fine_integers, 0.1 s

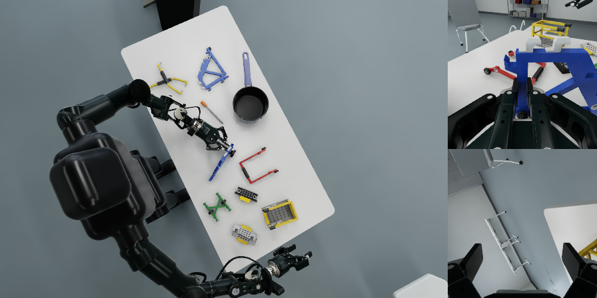R 510 -560 176, 91 -5 -42, -37 40 -84, 88. L 441 -31 91, 46 -85 -26, -88 -48 0, 14. Camera 320 -207 1512, 7 13 -99, 88 -47 0
50964,-56027,17579,-11155,17705,-7773,8820,44066,-3072,9069,18045,-10740,13820,1408

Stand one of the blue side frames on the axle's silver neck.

50960,-56037,17589,-11145,17704,-7776,8820,44011,-3065,8859,18092,-10716,13783,0
